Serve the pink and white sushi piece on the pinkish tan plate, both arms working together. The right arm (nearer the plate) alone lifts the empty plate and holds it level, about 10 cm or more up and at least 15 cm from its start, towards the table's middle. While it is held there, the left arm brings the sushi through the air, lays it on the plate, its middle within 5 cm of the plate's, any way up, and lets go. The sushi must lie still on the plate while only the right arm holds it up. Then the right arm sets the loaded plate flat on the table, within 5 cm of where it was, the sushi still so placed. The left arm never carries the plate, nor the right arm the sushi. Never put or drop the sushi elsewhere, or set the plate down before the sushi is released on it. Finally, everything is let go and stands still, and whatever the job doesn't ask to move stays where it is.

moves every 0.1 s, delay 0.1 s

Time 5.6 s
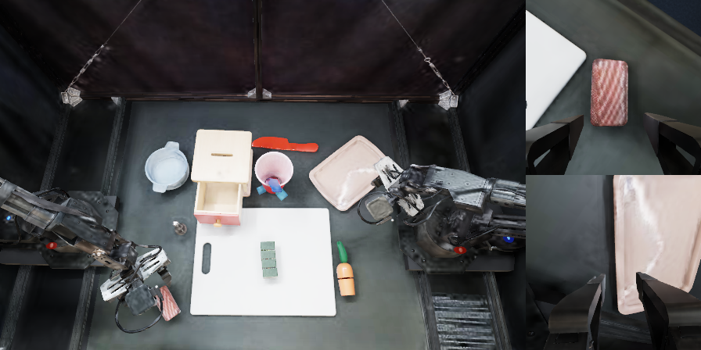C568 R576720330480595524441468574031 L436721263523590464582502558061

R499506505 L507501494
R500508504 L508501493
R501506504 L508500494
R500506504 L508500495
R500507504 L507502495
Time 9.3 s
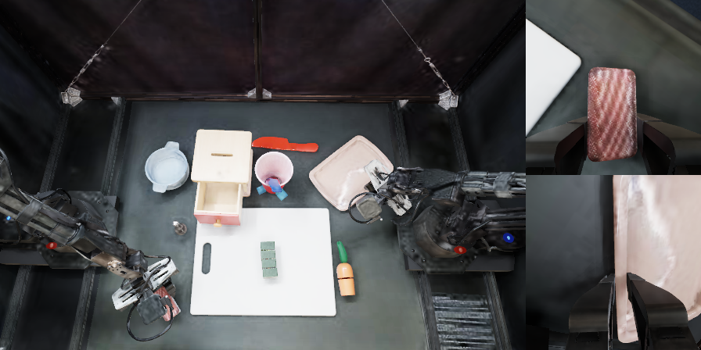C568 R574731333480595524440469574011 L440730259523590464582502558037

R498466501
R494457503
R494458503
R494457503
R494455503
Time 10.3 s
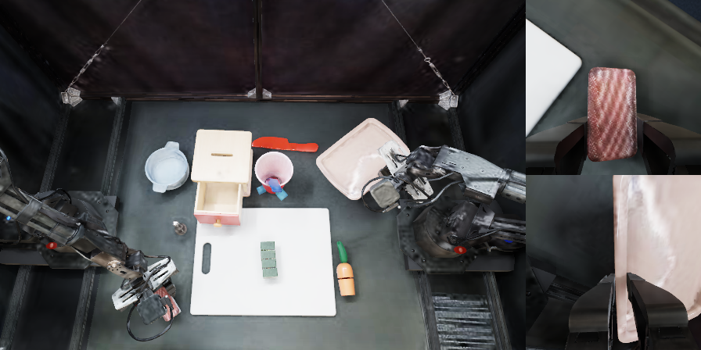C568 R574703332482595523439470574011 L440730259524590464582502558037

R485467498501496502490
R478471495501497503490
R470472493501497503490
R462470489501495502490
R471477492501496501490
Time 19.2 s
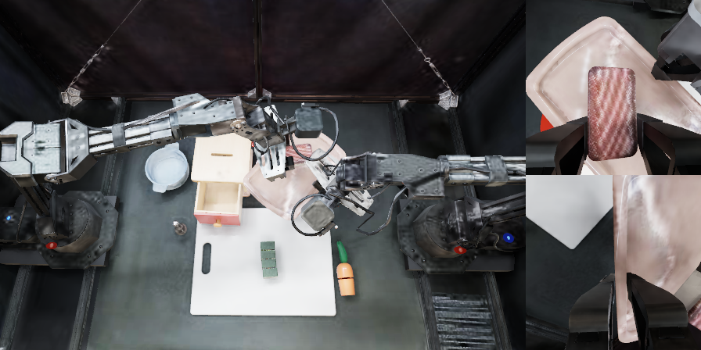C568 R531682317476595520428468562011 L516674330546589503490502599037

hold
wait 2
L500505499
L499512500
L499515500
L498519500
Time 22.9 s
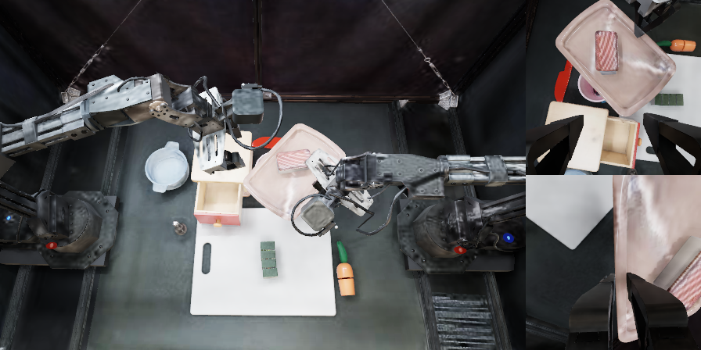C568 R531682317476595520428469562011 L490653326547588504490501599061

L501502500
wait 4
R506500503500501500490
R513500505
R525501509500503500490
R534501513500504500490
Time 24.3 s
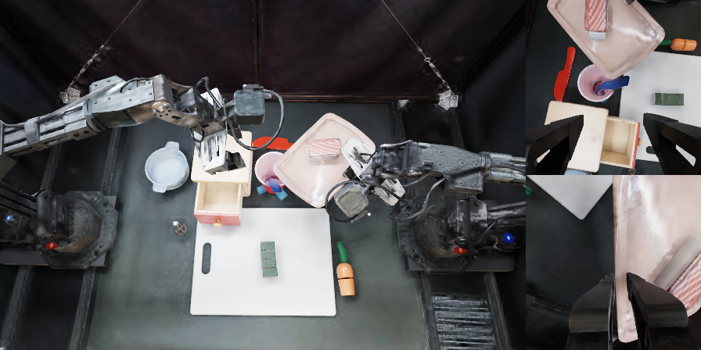C568 R549682324476594523432467566011 L490654326546589503489502599061

R541512514499504499490
R539517514499505498490
R538521513499505498490
R535523512499505498490
R530529510499505499490
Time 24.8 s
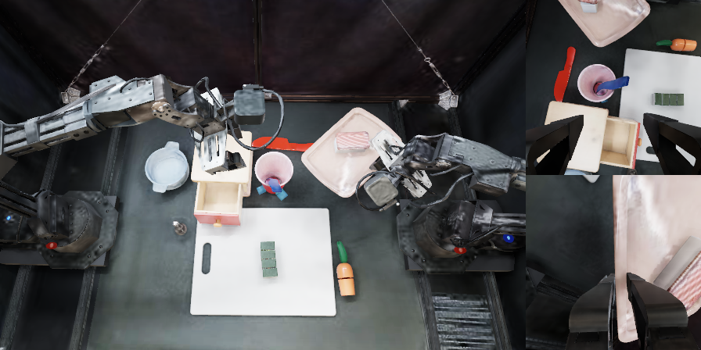C568 R565687330477594524436467569011 L490654326546589504489502599061

R525535508499505499490
R522538507498504499490
R515542504498503498490
R509545502498504499490
R505546500498503499490
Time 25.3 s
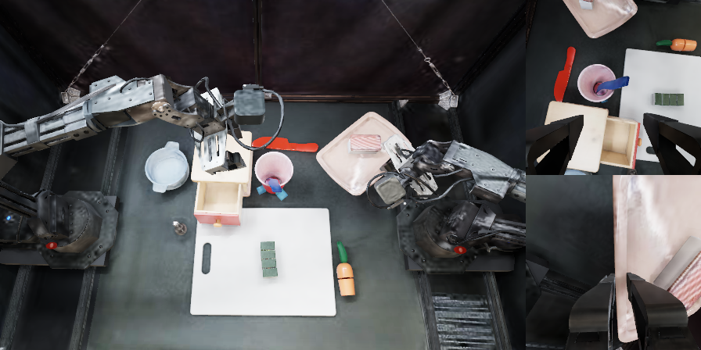C568 R574700334478594526440466572011 L490654326546589504489502599061

R504546499
R504547499498502498490
R504547499499502498490
R504545498
R503543497
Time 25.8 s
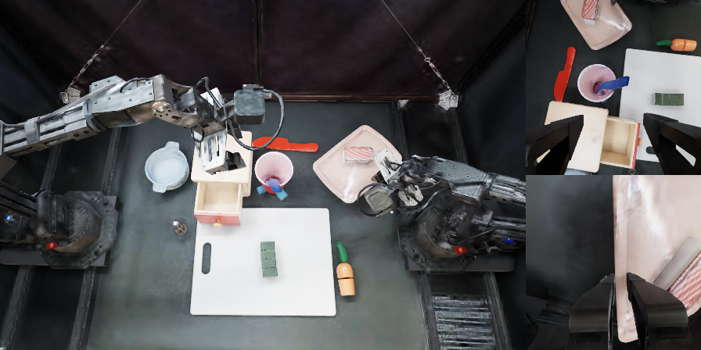C568 R574718334478594526441466573011 L490654326546589504489502599061

R503535497
R503528496
R505520496
R504515496
R505510496
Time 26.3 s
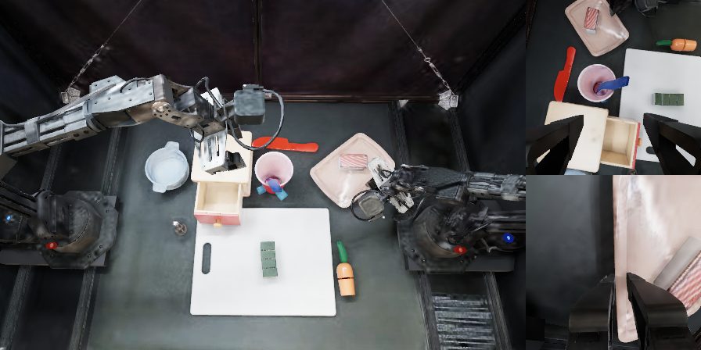C568 R574729335478594526441466573011 L490654326546589504489502599061

R505507495
R505506496
R506506495
R506506495
R505505496
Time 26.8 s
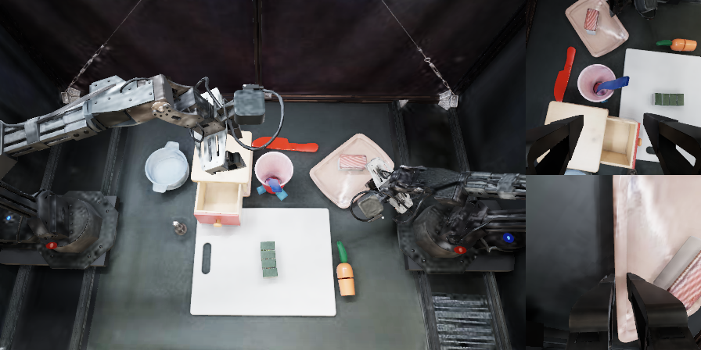C568 R574730335478594526441466573011 L490654326546589504489502599061

R504504497
R503503497
R503503497499500499514
R502502498499500499511
R502501499499500499509
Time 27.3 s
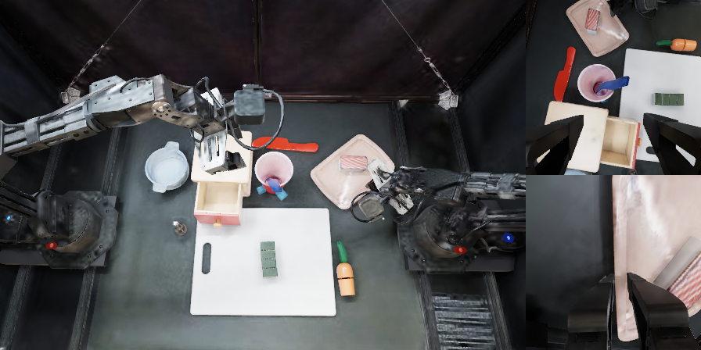C568 R575731334479594525441467574016 L490654326546589504489502599061

hold
hold
hold
R502491498
R503482496
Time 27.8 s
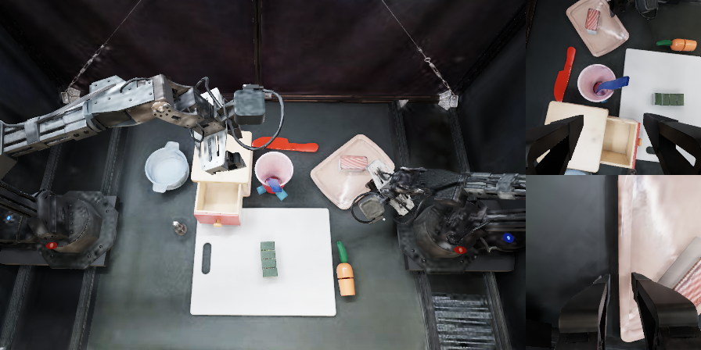C568 R575731333480595525441468574021 L490654326546589504489502599061

R504467495
R503455494
R501441495501500502525
R500434496501500502525
R498438498501499502530
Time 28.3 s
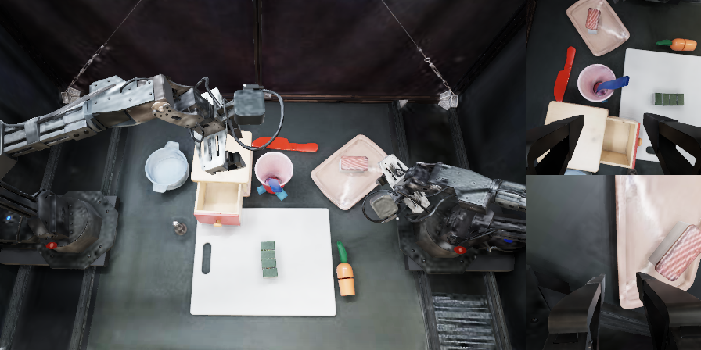C568 R579716330481595524441469575038 L490654326546589503489502599061

R498444499501499501517
R497464500501499501509
R496480501
R495489503
R495491503
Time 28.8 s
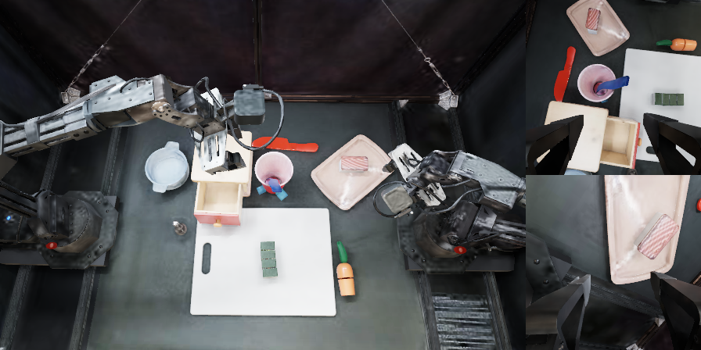C568 R580701329482595524440470574061 L490654326546589503489502599061

R495492503
R495492503
R496495502
R497496502
R498498501
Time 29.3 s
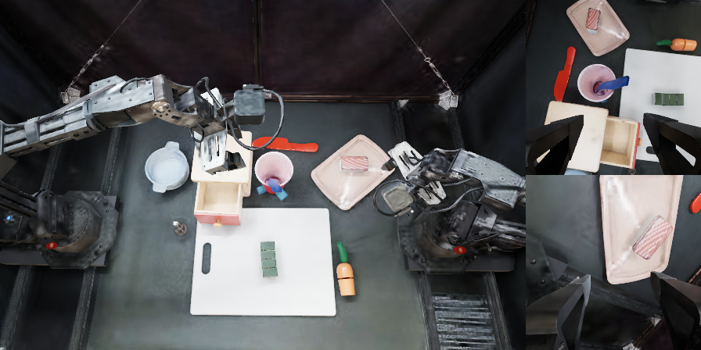C568 R579699329480595525440468574061 L490654326546589503489502599061

hold
hold
hold
hold
hold
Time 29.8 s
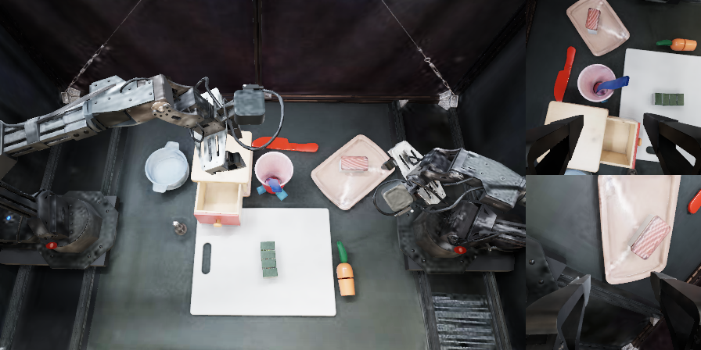C568 R578699329480595525440468574061 L490654326546589503489502599061

hold
hold
hold
hold
hold
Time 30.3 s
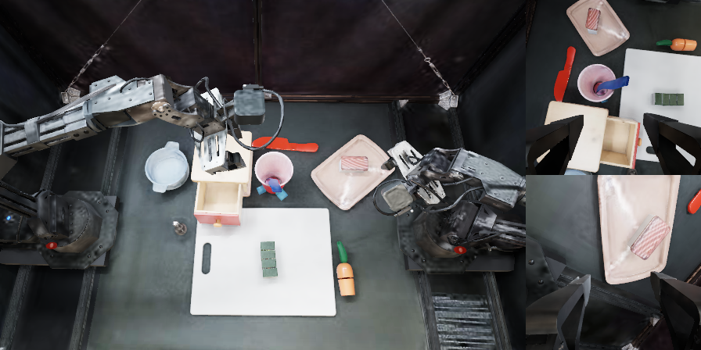C568 R578699329480595525440468574061 L490654326546589503489502599061

hold
hold
hold
hold
hold
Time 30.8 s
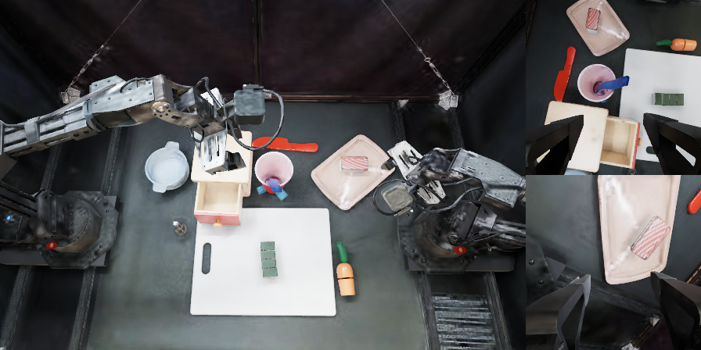C568 R578699329480595525440468574061 L490654326546589503489502599061

done
